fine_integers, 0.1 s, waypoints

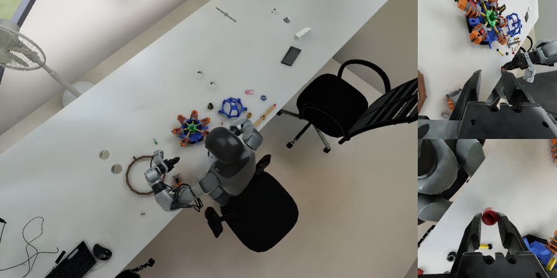R 112 4 62, -18 32 -93, 76 64 7, 25. L 217 170 150, 5 -79 -62, -45 -57 69, 35. Camera -76 196 1235, 23 -20 -95, -68 -74 -1
11216,408,6196,-11751,-25662,-3140,2539,21685,17033,14955,21976,-4969,3078,3459

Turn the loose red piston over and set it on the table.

10130,-222,4537,-11926,-26280,-1521,0,21928,17332,15113,22091,-4985,3205,3414
